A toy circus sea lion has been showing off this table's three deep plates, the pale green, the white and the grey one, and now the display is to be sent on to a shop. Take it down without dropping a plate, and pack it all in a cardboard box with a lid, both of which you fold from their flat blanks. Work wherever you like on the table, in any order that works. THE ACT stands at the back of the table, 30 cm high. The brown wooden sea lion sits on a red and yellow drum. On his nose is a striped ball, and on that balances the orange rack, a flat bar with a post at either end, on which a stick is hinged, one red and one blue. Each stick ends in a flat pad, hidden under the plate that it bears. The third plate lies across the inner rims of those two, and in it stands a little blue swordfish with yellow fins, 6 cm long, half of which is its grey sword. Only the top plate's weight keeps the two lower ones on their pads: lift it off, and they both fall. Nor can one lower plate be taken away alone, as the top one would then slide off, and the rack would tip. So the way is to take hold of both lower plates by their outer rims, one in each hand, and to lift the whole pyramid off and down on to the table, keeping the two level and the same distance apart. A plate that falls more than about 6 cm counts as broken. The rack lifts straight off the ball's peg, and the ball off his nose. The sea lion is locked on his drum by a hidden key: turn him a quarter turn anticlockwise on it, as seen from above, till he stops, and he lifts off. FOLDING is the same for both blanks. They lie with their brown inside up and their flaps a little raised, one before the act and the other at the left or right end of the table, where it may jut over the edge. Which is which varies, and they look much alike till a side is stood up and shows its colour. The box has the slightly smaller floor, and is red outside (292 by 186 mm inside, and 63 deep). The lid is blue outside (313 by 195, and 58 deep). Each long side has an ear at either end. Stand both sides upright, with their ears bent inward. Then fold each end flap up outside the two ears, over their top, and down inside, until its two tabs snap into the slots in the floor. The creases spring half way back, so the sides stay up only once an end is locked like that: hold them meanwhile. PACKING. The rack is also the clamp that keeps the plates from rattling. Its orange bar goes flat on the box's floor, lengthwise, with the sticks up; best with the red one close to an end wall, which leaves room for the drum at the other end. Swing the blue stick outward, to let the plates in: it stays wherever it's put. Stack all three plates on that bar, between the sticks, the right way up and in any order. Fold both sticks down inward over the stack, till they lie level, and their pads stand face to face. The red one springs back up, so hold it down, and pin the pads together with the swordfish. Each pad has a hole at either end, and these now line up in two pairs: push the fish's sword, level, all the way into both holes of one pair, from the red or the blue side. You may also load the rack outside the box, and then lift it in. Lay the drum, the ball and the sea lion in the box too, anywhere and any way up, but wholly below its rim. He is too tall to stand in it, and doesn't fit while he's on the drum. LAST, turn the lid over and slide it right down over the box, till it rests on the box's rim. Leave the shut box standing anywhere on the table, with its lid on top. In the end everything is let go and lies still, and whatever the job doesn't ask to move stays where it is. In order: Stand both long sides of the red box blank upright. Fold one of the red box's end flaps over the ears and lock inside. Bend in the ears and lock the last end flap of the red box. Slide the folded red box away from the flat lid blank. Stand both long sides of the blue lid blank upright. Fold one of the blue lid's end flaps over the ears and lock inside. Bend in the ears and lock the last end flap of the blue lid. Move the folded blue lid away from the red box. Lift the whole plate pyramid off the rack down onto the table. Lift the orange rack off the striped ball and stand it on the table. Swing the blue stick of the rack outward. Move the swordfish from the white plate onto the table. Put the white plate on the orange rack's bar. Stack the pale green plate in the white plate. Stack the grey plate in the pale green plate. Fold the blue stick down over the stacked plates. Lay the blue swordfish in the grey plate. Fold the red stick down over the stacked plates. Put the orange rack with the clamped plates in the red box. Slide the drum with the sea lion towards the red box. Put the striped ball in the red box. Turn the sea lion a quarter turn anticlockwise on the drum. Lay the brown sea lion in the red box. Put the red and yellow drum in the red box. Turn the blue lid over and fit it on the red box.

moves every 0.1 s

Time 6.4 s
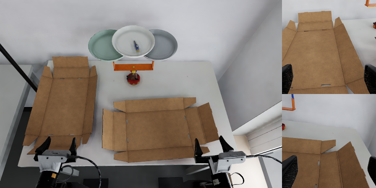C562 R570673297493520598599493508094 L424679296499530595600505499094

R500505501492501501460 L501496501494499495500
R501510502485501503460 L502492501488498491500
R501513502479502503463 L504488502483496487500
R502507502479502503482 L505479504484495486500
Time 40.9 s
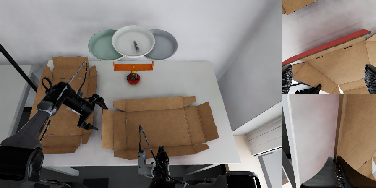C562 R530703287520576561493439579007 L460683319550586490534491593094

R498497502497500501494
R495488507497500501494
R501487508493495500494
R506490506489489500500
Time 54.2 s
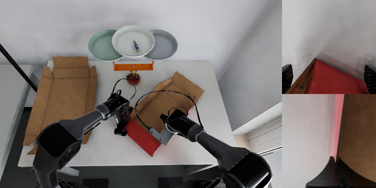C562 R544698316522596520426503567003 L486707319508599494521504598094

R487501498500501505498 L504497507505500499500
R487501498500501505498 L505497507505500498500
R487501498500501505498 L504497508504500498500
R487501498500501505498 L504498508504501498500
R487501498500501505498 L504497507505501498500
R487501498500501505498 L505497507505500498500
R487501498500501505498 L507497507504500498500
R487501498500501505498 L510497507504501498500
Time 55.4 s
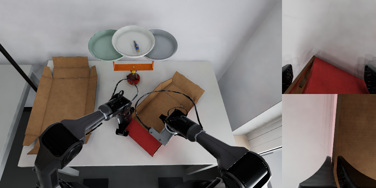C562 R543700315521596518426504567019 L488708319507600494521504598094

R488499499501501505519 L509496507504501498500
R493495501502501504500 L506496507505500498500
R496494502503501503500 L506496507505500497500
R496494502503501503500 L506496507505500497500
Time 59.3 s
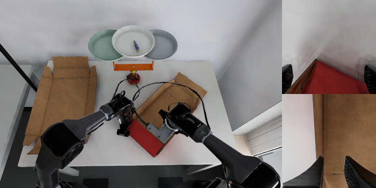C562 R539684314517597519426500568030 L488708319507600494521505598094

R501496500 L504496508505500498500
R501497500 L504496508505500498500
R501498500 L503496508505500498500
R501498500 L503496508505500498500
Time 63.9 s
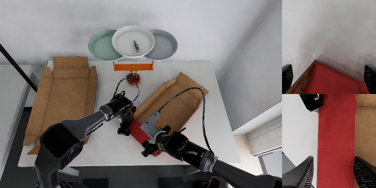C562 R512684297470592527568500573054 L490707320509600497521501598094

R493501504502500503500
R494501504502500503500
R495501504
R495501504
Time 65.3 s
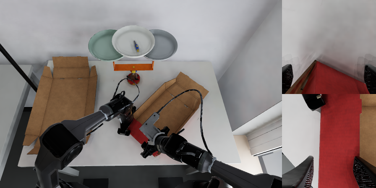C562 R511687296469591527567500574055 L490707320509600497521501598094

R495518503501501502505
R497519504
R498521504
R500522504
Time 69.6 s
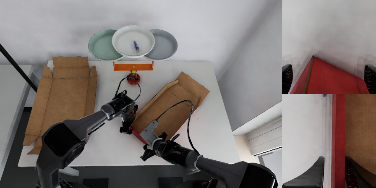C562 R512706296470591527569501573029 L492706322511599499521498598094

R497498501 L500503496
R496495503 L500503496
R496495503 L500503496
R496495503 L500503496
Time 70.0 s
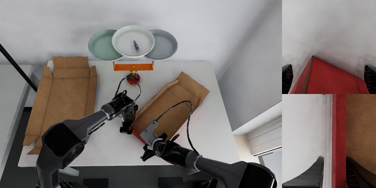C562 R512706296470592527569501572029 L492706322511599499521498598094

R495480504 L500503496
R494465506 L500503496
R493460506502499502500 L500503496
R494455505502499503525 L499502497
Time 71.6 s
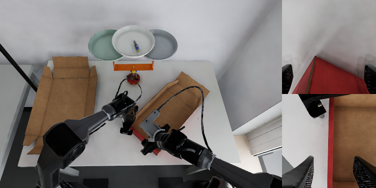C562 R512684298471592526568501573054 L492707321510600498521500598094

R500493506503500503500
R499492505503500503500
R498491505503500503500
R498490505503501503500
R498490505503501503500
R498490505502500503500
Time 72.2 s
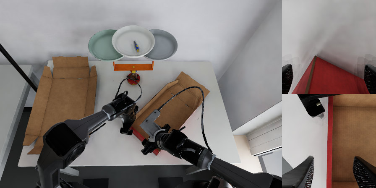C562 R512685298471592526569501573054 L492707321510600498521500598094

R498490505503500503500
R498491505503500503500
R498490505503500503500
R498490505503500503500
R498490505503500503500
R498490505503500503500
R498490505503500503500
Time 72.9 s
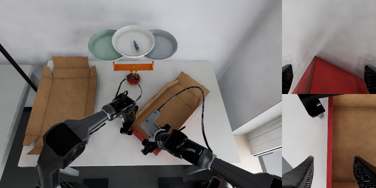C562 R512685298471592526568501573054 L492707321510600498521500598094

R498491504502500503500
R498493504
R498495503
R498496502
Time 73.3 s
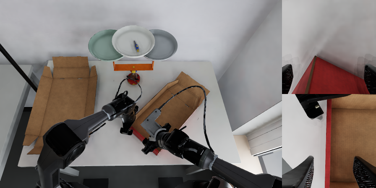C562 R512684299470591527568501573054 L492707321510600498521500598094

R498496502
R497496502
R497496502
R497496501
R498496501
R497496501
R497496501
R497496501
R497496501
R499505498
R501515495
R503520495500500501505
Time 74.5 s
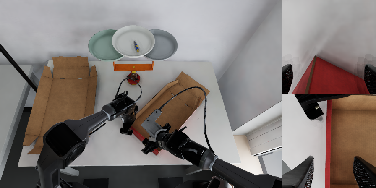C562 R512684299469591528568501573054 L492707321510600498521500598094

R504521498500500500505
R503520500500500499506
R502521500
R503524500
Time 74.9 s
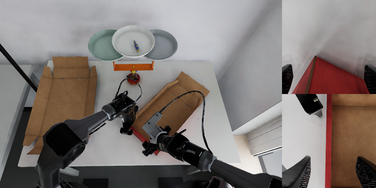C562 R513690299467590529569501573061 L492707321510600498521500598094

R503526500
R504526501499500498495
R504525501499500498495
R505524501499500499486
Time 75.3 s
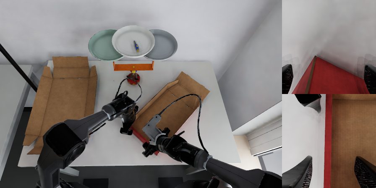C562 R513696299467590529568501573055 L492707321510600498521500598094

R505523501500500499489
R505521501500500498480
R504519500499500498485
R504515500499501498493
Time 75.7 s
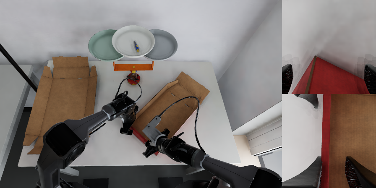C562 R514701300467590529568501573032 L492707321510600498521500598094

R502513497499501499488
R501513495499501499488
R500512494498500498493
R499511492498499498488
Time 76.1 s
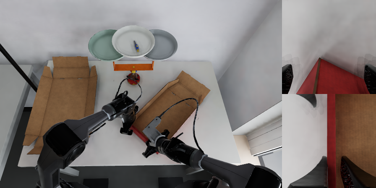C562 R513703300467590530570501572018 L492707321510600498521500598094

R498510491499499498488
R499509492499499498494
R501509494499500498491
R502509495498500498491
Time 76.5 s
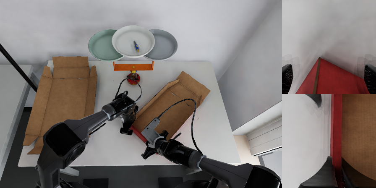C562 R512703299467589531569500573009 L492707321510600498521500598094

R502509495498500498492
R503509495498500498492
R503509495498500498492
R502509495497500498492
R502509495497500498492
R503509495498500498492
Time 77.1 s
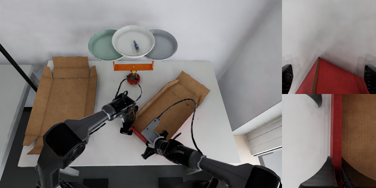C562 R512703299467589530568500573009 L492707321510600498521500598094

R503509495498501498492
R503509495497501498492
R503509495497501498492
R503509495498500498492
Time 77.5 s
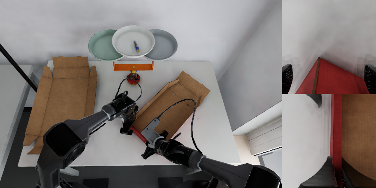C562 R512703299467589531568500573009 L492707321510600498521500598094

R503509495498500498492
R503509495497501498492
R503509495497501498492
R503509495498500498492
R503509495498500498492
R503509495497501498492
R503509495497501498527 L492501495
R503509495498500498527 L483503491
R503508495498500498519 L485490492
R503508496 L492473496
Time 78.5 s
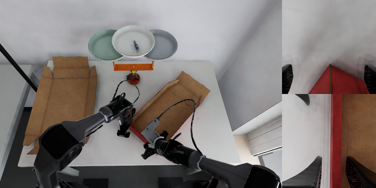C562 R512703298467590530569501573034 L489706318509600497521501598094

R508485491 L498463499
R513462486 L497459498
R524449488 L496459498
R532447493 L496460498
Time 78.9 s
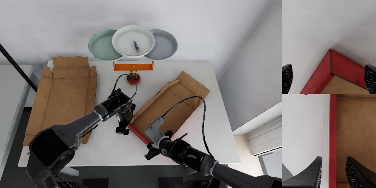C562 R516691296467589531569501572034 L489694318510600498522500598094

R537462504497504497500 L496469498
R537475513496509497500 L496478499
R530487514496509497500 L497486499
R526495521496512497500 L497492500
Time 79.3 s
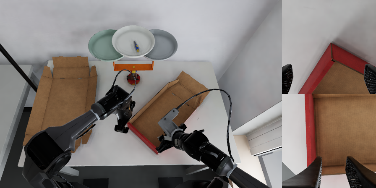C562 R526681300470590532574501567034 L488687317509600498522500597094

R525499527496514497500 L498495501
R521502527496514498500 L498497501
R519506530495514498500 L506498495502505502460
R519508533494516497500 L514499489504510504460
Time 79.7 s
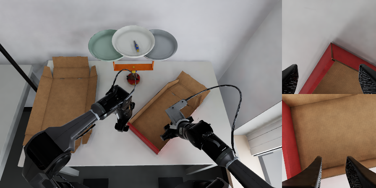C562 R533679311476591535584501553034 L489687317508600498525499597070

R516508531494515498500 L516500487505512504460
R517507532494516498500 L520501484505514504479
R518507534494517498500 L521502484506515505492
R517506530495515497500 L519501487506513504500
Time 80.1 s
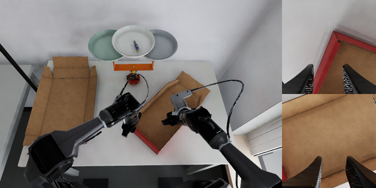C562 R538680322483592535593503538034 L495686312504600503540496592040

R517506531495515497500 L519501487506514504500
R518505533495516497500 L520500487507515504500
R517504529495515498500 L519500488506514504500
R517504526495514498500 L517500489506513503500
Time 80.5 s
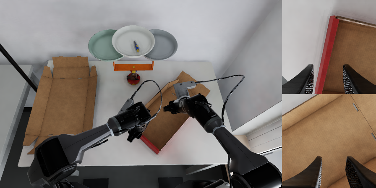C562 R542681334490593535598503522034 L502686307502600508553492585040

R515503522495512498500 L514500491505512503500
R514503519496511498500 L512500493505511503500
R513502515497509498500 L511500495505510503500
R511502511497508498500 L509500496504508502500
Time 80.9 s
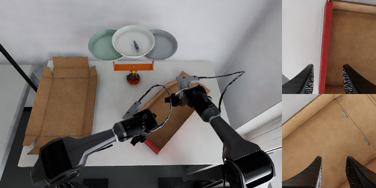C562 R544681341494594534599503511034 L506686304501599512562490578040

R510501507497506498500 L506500497503506502500
R509500505497505498500 L503502499502505502500
R509500504497505498500 L501504501502505503500
R509500504498505498500 L500505501502505504500
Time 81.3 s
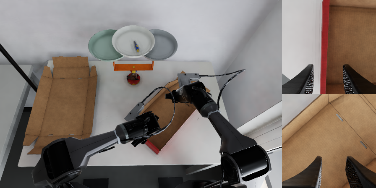C562 R545682344496594533600503506034 L507687303500599513565490575040

R509500504498505498500 L500506501503505504500
R509499504498504498500 L500505501503504503500
R507499502498503498466 L500503502502503502500
R506499499498502498466 L500502502502503502500
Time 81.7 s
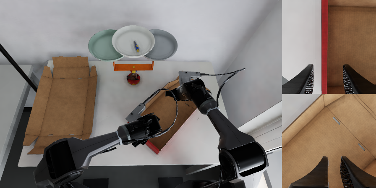C562 R546682346497595532600503502010 L507688303498599514567491574040

R506499497498501498480 L500502502501502502500
R506499496498501498500 L500501502
R506499496 L499500502
R505499496 L499500502
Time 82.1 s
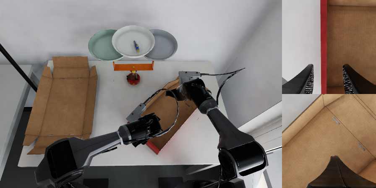C562 R546682347497595532600502502000 L507688303498599514567491573040

R505499496 L498500501
R505499496 L498500501
R505499496 L498500501
R505499496 L498500501
R505499496 L498500501
R504499497 L498500501
R503498498
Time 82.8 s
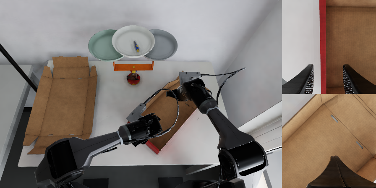C562 R547682346499595531600501502000 L507688304498599515568491573040

R502498499
hold
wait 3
L495515497499500502500
L492529495498499505500
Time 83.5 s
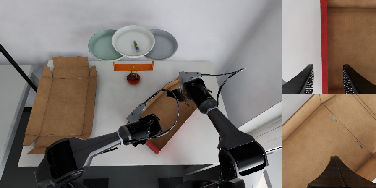C562 R548682346499595530600501501000 L506690303495599514569493572040

L492538497498499506500
L496540502498498505500
L500532504499498502500
L501524505499498501500
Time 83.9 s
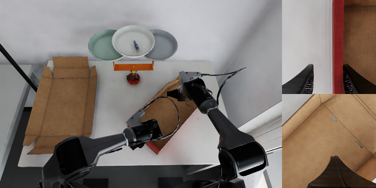C562 R548682346499595530600501501000 L503701302487599511569501572040

L501513505500498499460
L501507505501498498460
L501504505501498498475
L500503504501498498492
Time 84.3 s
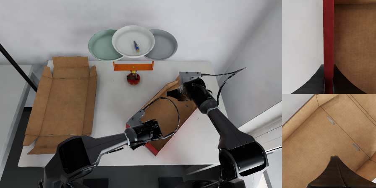C562 R548682346499595531600501501000 L504703302487599511569501572009

L500503504500498498492
L500503504500498498492
L501494504
L503486504
L488488506501504499492
L472493508501510499492
